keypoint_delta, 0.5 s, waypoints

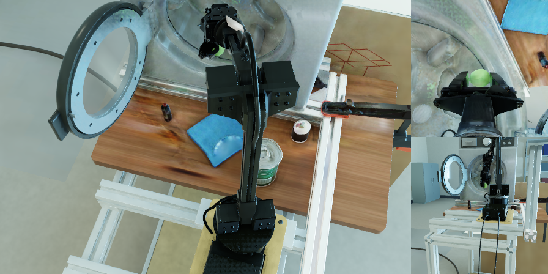R 20 711 626, -4 90 43, -72 28 -64, 37. Camera 864, 0 86 50, 100 1 0

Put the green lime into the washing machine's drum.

R515510527499505489516497510
